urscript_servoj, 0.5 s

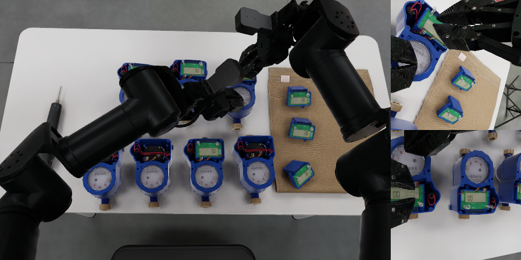R joints -71 -22 66 -45 -1 16 76, 610 -146 138, 1 40 -92, 100 -1 1, 14. L joints -54 14 -63 -84 45 53 -4, 528 -141 116, 35 -61 -71, -87 -49 -1, 0. Camera 146 1 958, 33 -2 -94, 1 -100 3
servoj([-1.2429, -0.3756, 1.1533, -0.7787, -0.0151, 0.2713, 1.3210]) # right
rq_move(217) # right
servoj([-0.9478, 0.2414, -1.1078, -1.4693, 0.7940, 0.9220, -0.0770]) # left
rq_move(255) # left

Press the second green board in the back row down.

servoj([-1.2278, -0.3586, 1.1564, -0.7199, -0.0134, 0.2187, 1.2999]) # right
rq_move(255) # right
